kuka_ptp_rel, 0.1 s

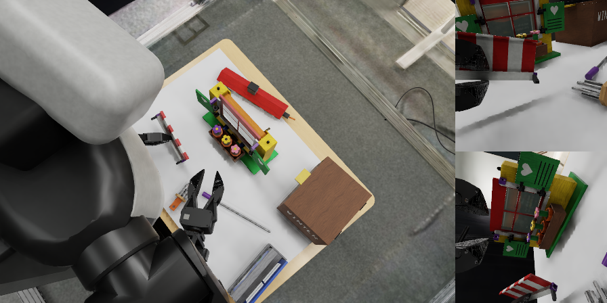R joints 4 -58 80 -107 175 23 42, 189 -67 200, 74 61 -28, -66 73 -16, 35. L joints 21 45 -68 -96 -64 41 26, 161 130 76, 77 -42 -48, -36 33 -87, 14. Camera 117 -236 1142, 15 19 -97, 78 -62 0

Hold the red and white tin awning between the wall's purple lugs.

R: PTP_REL {A1 -9.62, A2 0.63, A3 11.89, A4 -0.51, A5 0.34, A6 -3.64, A7 7.02}
R: GRIP(35.0)
L: PTP_REL {A1 -0.98, A2 -1.75, A3 -0.20, A4 3.82, A5 -1.43, A6 0.29, A7 3.14}
L: GRIP(0.0)
